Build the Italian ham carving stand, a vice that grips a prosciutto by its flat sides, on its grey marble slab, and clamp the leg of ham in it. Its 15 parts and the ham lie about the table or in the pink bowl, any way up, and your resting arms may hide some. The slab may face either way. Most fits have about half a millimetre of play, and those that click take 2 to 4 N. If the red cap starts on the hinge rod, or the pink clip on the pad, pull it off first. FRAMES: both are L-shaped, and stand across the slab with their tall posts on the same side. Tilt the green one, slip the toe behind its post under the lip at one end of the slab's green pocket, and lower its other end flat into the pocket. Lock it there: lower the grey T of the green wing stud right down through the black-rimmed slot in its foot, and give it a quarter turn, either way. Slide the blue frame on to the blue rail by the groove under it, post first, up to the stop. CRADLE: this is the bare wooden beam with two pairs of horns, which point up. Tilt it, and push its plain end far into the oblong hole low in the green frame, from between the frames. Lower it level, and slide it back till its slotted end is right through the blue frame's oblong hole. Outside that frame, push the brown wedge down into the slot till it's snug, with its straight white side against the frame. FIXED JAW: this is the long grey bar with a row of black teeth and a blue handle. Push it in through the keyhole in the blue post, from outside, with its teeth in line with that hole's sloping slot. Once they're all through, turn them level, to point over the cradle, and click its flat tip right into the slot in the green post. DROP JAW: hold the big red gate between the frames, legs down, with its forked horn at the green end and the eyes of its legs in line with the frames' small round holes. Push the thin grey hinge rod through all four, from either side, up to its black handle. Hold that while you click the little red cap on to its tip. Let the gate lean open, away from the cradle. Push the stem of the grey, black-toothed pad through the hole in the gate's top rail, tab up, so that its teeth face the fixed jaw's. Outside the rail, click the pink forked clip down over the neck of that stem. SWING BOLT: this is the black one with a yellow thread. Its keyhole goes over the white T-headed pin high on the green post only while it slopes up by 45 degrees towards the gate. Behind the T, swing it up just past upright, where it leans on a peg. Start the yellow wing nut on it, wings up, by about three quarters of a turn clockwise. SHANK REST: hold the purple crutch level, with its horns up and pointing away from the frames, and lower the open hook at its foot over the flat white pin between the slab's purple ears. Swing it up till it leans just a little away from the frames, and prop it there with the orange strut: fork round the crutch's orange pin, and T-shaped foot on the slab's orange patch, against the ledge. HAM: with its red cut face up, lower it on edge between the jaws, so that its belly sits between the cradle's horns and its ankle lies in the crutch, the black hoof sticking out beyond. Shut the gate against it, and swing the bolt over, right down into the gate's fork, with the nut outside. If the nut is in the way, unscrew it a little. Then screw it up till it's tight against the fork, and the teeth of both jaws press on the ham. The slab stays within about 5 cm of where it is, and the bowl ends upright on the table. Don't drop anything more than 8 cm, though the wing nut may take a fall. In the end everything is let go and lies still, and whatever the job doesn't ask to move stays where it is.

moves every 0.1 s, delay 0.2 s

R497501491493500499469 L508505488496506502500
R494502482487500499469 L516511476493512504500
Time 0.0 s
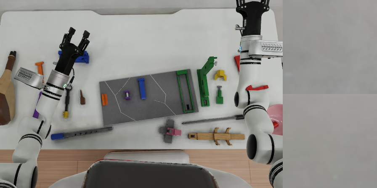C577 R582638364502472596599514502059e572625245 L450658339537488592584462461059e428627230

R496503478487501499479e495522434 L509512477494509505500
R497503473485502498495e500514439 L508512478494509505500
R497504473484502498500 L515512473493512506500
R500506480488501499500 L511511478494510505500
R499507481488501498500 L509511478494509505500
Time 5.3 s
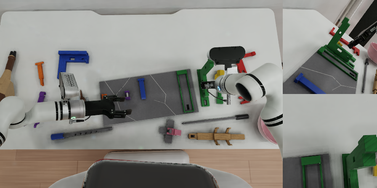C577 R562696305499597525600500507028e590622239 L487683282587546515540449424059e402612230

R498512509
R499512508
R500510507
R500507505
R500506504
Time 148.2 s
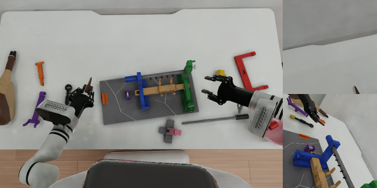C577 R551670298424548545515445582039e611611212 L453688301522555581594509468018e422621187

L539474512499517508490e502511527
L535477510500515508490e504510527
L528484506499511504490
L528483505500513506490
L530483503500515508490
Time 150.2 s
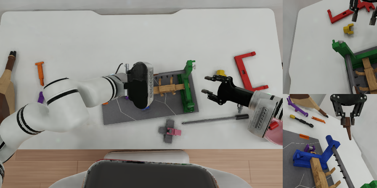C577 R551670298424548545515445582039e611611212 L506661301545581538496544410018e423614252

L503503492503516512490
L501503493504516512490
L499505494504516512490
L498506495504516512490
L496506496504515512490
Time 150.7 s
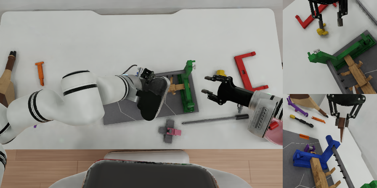C577 R551670298424548545515445582039e611611212 L508663296538588530461544419018e428606262

L494507496504515513490
L493508497504515513490
L492508498504515513490
L491509499504514512490
L491509500505514512490e512496505
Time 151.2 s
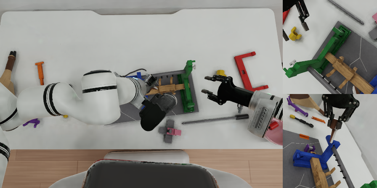C577 R551670298424548545515445582039e611611212 L506667293526593527432537437018e433600268

L490510501505514513490
L490511502505514513490
L488513503505514514490
L488515504505514514490
L488518506505514513490
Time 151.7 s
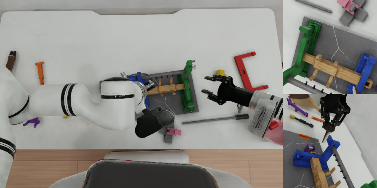C577 R551670298424548545515445582039e611611212 L500672293511595529411523460018e439597270

L488520507505513513490
L493513504504508508490
L499512502502504504490
L500514502501503503490
L499515502501503503490
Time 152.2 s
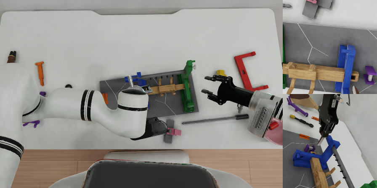C577 R551670298424548545515445582039e611611212 L495681295499594535402506480018e444597271

L499512501501503502490
L499510501
L499509501501501501490
L499508501501501502490
L499508500501502502490
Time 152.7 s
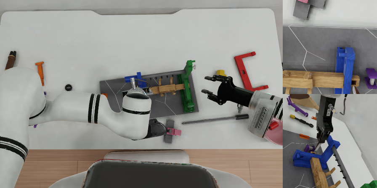C577 R551670298424548545515445582039e611611212 L494686296497593537401503484018e446599270

L500507501
L500505501e503496502
L499503501e503495503
hold
L499499502
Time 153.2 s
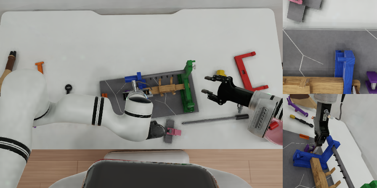C577 R551670298424548545515445582039e611611212 L494690296496593537401501486018e448600269

hold
hold
L499501501500501501490
L499503501
L500504501
L501504500500500501490
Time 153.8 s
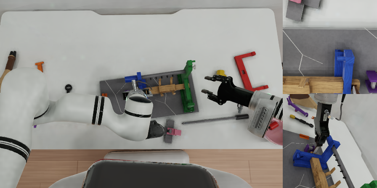C577 R551670298424548545515445582039e611611212 L494690296495593538401501486018e448599270

L501502500
hold
L500501501
Le503494503
Le503493503
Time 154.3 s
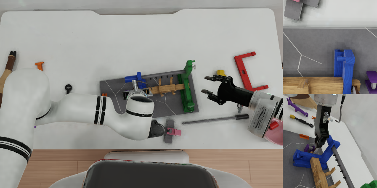C577 R551670298424548545515445582039e611611212 L494691297495592538401500486018e449599270

L500499502
L500499502
L500500502
L499501501
L499501500
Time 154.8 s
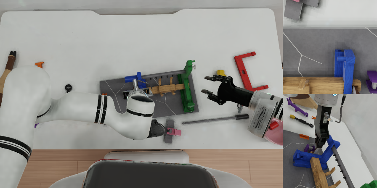C577 R551670298424548545515445582039e611611212 L494691297495593537401500487018e449598270

L500502500
L500502500
hold
hold
hold
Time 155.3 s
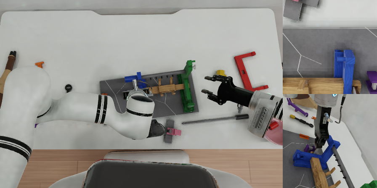C577 R551670298424548545515445582039e611611212 L494692297495593537401500487018e449598270

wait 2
L500503500500500500506
L501506500
L501507500
L501507500
L500507501
L500507501
L500505501
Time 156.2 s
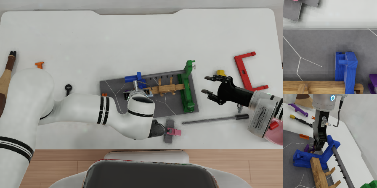C577 R551670298424548545515445582039e611611212 L494695297495593538401500486018e450599270

L500504501
L500504501
L500504501
L499503500
L499502500
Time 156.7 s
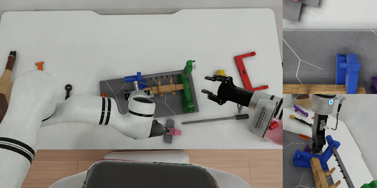C577 R551670298424548545515445582039e611611212 L495697297495593537401500486018e451600269

hold
hold
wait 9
L500501499500500500515
L500501499500500500515
L500501499499500500511
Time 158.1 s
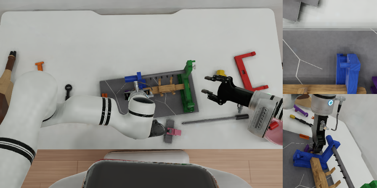C577 R551670298424548545515445582039e611611212 L495697298494592538401500487019e451600269

hold
hold
hold
hold
hold
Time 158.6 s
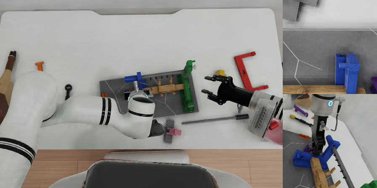C577 R551670298424548545515445582039e611610212 L494698298494593537401499487031e451600269

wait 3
R512503495498499495490 L500486495500499499500
R525507490497498490490 L500472491500498498500
R533509488497498487493 L500464490500498497500
R522507492498499492500 L498477495
R522507491497498491500 L495487501501495496500
R529509488496498488500 L493489504500491492500
